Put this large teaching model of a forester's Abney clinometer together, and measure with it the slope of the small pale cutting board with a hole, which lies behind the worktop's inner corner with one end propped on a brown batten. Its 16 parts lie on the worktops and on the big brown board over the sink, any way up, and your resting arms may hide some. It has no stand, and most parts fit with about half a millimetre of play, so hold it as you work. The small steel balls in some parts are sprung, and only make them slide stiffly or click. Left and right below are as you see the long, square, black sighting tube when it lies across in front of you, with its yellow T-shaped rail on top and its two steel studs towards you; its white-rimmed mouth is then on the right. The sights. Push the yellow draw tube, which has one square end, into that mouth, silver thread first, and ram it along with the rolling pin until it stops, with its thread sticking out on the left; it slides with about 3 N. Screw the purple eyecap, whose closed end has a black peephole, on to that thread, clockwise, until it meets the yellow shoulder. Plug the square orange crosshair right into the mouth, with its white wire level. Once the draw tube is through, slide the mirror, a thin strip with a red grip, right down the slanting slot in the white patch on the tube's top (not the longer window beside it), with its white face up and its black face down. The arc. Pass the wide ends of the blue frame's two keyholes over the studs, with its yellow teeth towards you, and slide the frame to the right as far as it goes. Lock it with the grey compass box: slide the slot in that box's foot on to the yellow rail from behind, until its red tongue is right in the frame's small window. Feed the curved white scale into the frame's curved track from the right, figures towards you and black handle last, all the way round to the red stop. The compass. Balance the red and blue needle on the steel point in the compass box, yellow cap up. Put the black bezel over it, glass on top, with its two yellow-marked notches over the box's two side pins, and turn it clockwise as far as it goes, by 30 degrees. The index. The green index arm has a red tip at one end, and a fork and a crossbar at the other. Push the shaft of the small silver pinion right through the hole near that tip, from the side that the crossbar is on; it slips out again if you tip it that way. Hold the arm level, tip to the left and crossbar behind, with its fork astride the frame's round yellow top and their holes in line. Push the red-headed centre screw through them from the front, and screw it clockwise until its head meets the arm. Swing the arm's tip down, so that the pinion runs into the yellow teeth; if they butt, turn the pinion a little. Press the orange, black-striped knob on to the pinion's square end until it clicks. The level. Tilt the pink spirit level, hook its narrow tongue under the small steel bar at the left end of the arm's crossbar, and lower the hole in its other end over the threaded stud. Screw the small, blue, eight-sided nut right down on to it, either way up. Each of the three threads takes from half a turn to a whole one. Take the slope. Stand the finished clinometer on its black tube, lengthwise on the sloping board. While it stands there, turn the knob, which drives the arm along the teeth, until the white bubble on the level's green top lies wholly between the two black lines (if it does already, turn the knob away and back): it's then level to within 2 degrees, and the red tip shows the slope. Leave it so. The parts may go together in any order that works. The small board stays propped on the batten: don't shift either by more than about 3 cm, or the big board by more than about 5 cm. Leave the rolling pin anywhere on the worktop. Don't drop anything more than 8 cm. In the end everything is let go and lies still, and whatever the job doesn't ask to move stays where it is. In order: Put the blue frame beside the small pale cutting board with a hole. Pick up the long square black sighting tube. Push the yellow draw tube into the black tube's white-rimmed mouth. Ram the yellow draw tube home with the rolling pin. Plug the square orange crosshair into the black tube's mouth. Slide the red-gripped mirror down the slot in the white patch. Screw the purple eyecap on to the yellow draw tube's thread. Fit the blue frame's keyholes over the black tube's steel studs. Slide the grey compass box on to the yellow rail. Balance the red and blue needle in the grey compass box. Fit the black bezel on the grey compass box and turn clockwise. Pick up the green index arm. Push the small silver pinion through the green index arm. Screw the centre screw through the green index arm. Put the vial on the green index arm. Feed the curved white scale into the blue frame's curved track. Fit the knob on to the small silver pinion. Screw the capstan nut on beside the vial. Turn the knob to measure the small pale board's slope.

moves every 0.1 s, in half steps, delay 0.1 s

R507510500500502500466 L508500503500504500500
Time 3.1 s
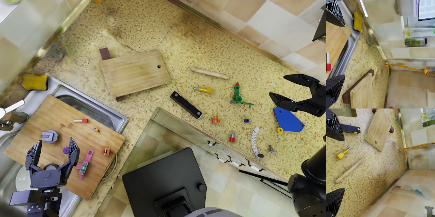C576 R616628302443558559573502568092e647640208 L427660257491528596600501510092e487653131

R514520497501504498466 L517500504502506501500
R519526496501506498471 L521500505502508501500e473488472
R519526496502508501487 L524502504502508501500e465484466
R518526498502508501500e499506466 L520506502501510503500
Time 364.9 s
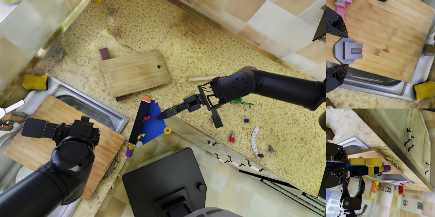C576 R515663273415539464474410465006e626587264 L443673261472595513520492598054e441552195

R500500500500502500494 L531488504501504484490
L530486502500504483490
L528486502501504484490
R500500500500502500494 L528484505501504484490
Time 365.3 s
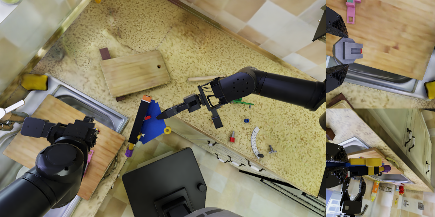C576 R515663273415539464474410465006e627587264 L449671261483598514522490597054e438552191

R500500500 L527486504502504487490
R503498499 L525484503502504487490
L527484499501504484490
L527484499503504482490
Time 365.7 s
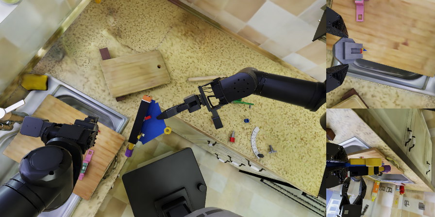C576 R516663273415539465474410465006e627587264 L455669260494599515524487596054e436552187

R500498500501502498494 L526484501501504484490
L520486502502504487490
R501498503 L523484501502504487490
L523482499501506484490
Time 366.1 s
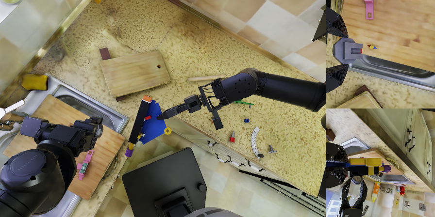C576 R516663272415539466473410465006e628586263 L460667260505599515525484595054e433553183

R499500502 L526480498501506484490
R500500500 L523480499501504484490
L520484499502504487490
L517484500502504487490
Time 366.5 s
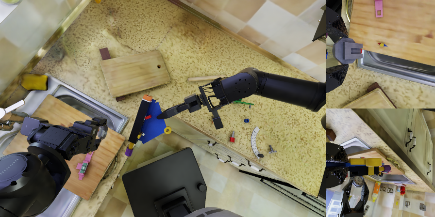C576 R516663273415539466473410465006e628586263 L465664259517597515527481594054e430555179

R499500502498502499494 L522482496503506485490
L525480495503506482490
L523482494501506484490
R502500501 L516486499501504488490
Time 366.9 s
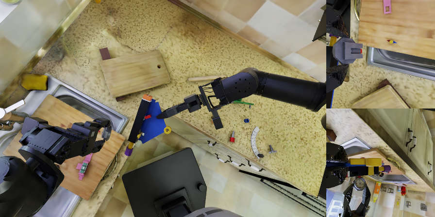C576 R516663273414539466472410466006e628586263 L470660257528595515529476593054e428557176

L518486495502504487490
R501500503 L522482493503506485490
L523480491501506484490
R501500503 L522480493501506484490
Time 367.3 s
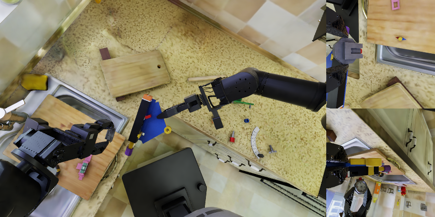C576 R516663273414540467472410466006e628586264 L474657256538591515530473591054e427559173

L515486496502504487490
R498500503 L516488494502504487490
R496500502 L523484491501506484490
R496500502 L526484491501506484490
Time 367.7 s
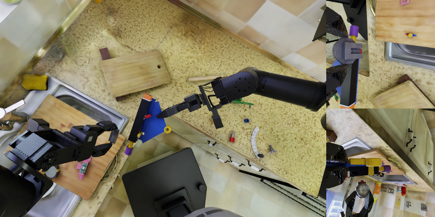C576 R515663274414540466472410466006e628586264 L478654254550586514531468590054e425562171

R496500502 L525484493501506484490
L519488494501504488490
R494500501 L518492495501504488490
R493500500 L522492493502506487490
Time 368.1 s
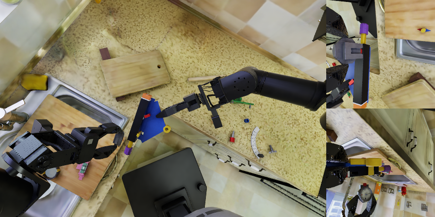C576 R515663274414540467472410466006e627586264 L482652252557581513531465588054e425564171

R492502502501500498494 L522494496502506487490
R492502502 L519496496501504488490
R493502503 L519496496501504491490
R493500503 L519496496501504491490
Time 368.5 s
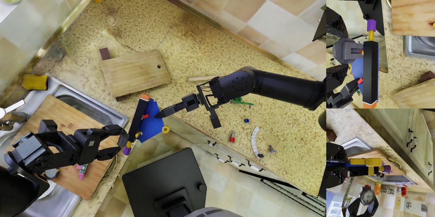C576 R513663274415540466471411466006e626586264 L486651250565576511531461587054e424567172

R495500504 L516496499502502494490
R495500504 L512500501501502496490
R495500504 L513502502501502496490
R496500502 L513504502501502496490
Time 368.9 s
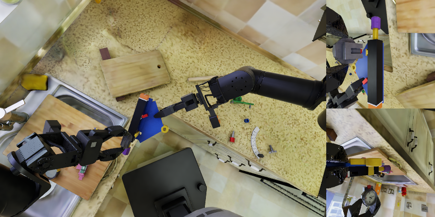C576 R513663274415540466471411465006e625586264 L488651250567573510530460586054e424568172

R496502502 L513502502
R496502502 L512502501501502496490
R496502502 L511502502
R496502502 L509504501499502497490
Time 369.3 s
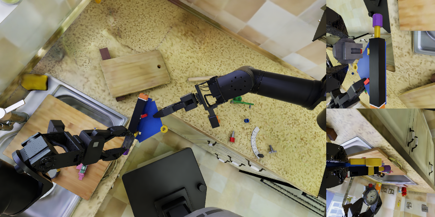C576 R512663274415540466471411465006e625586265 L490652250570571510530459586054e424569174

R496502502 L511502502
L511502502501502496490
L508500503e499510502
L505502503
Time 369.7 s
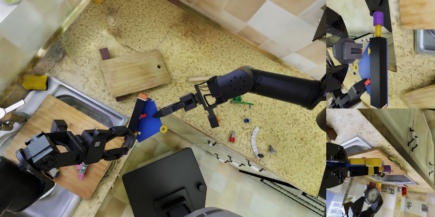C576 R512663274415540466471411465006e624586265 L492653250571569509530458586054e425570175

L504502505
L502506504
L504506505
L505506503
